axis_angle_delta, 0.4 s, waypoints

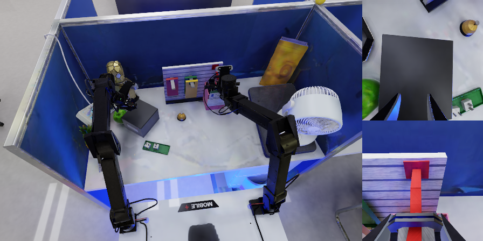R 583 -178 224, 95 1 -31, 1 -100 0, 50. L 506 263 159, 26 -43 -87, -60 -78 21, 31. Camera -131 96 939, 56 -7 -83, -12 -99 0

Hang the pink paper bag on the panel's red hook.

right position: 0.2 0.1 -0.5; rotation: 0.08 0.49 0.87 0.8; gripper: 0.9
left position: 0.1 0.0 0.0; rotation: 0.45 -0.79 0.41 0.1; gripper: 3.0
